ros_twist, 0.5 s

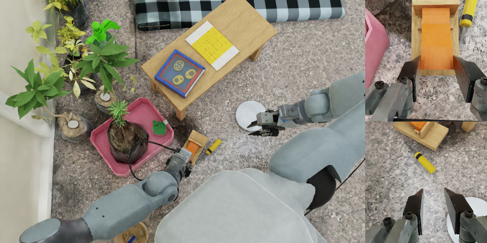R 160 -355 181, 33 47 -82, 82 -57 -1, 26. L 242 -123 92, 16 -47 -87, -94 -33 1, 36. Camera 96 18 1436, 19 -16 -97, -65 -76 0

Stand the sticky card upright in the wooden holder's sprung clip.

right_twist: {linear: {x: 0.000, y: 0.000, z: 0.000}, angular: {x: 0.00, y: 0.00, z: 0.00}}
right_gripper: {position: 0.026}
left_twist: {linear: {x: 0.036, y: -0.037, z: -0.036}, angular: {x: 0.00, y: -0.01, z: 0.07}}
left_gripper: {position: 0.024}
